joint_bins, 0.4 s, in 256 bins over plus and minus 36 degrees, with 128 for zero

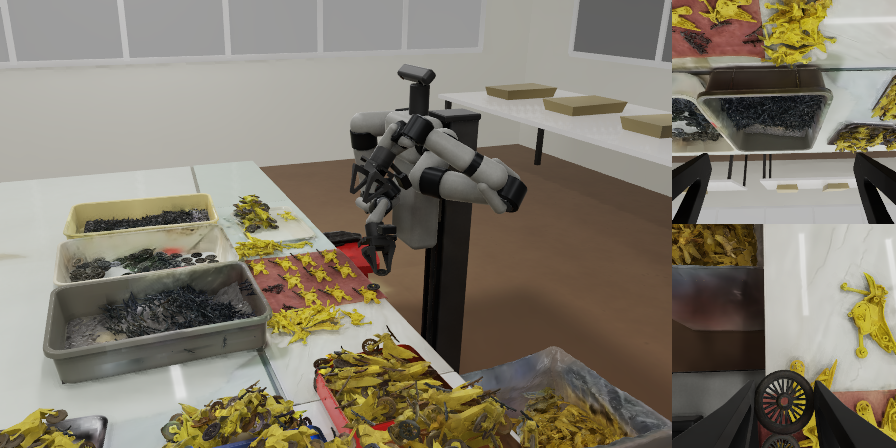R joints 7 10 -81 -129 -62 76 -57, 190 217 95, 6 62 -78, 100 -4 5, 37. L joints 52 81 115 -139 22 -68 -90, 274 252 337, 56 2 -83, 0 100 2, 89. Camera 854 1709 825, -31 -89 -34, -94 33 0

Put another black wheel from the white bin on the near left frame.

129 125 134 139 144 117 142 88 128 128 128 128 128 128 128 253
